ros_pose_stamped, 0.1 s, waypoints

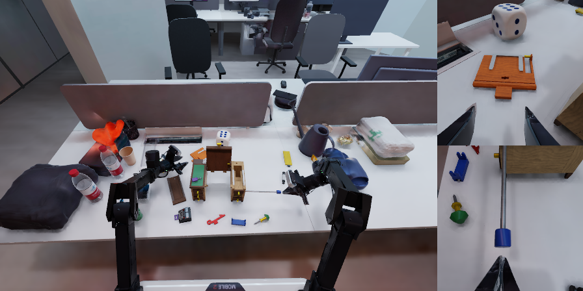R 385 -296 92, 4 71 -70, 100 -5 0, 0. L 592 201 75, 63 -68 -38, -73 -68 0, 50. Camera -57 29 865, 69 -2 -72, -2 -100 1
right_pose: {position: {x: 0.3847, y: -0.2958, z: 0.0918}, orientation: {x: -0.668, y: -0.637, z: -0.280, w: 0.265}}
right_gripper: {position: 0.0000}
left_pose: {position: {x: 0.5916, y: 0.2008, z: 0.0754}, orientation: {x: 0.761, y: -0.332, z: 0.509, w: 0.224}}
left_gripper: {position: 0.0498}

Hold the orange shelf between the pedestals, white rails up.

right_pose: {position: {x: 0.3843, y: -0.2960, z: 0.0911}, orientation: {x: -0.673, y: -0.632, z: -0.279, w: 0.265}}
left_pose: {position: {x: 0.6061, y: 0.1893, z: 0.0582}, orientation: {x: 0.763, y: -0.333, z: 0.508, w: 0.222}}
left_gripper: {position: 0.0504}
